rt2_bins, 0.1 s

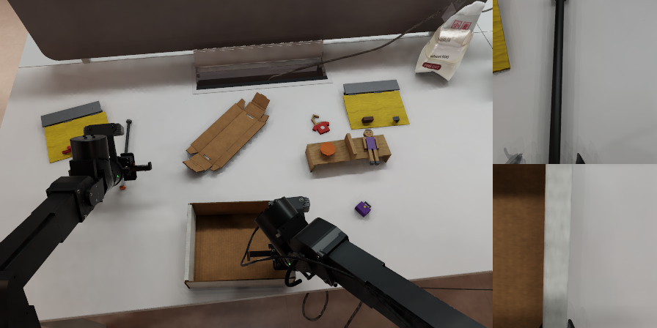R 350 -93 44, 28 -2 -96, -4 -100 0, 8. L 595 272 37, 70 1 -71, 1 -100 -1, 25. Camera 155 7 756, 50 -3 -87, -8 -100 0

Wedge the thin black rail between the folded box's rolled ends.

0 128 128 128 128 128 128 255 130 127 124 128 129 128 185
